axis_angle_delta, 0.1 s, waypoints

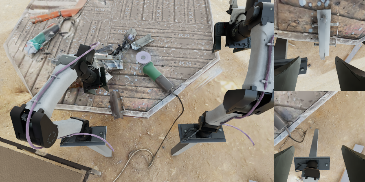R 269 -348 324, 48 0 -88, -1 -100 -1, 87. L 183 202 152, 20 -22 -95, 14 -96 25, 63. Camera -198 24 862, 46 0 -89, -3 -100 -2

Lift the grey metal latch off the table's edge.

left position: -0.8 -1.7 -2.1; rotation: -0.73 0.54 0.43 3.9; gripper: 6.3
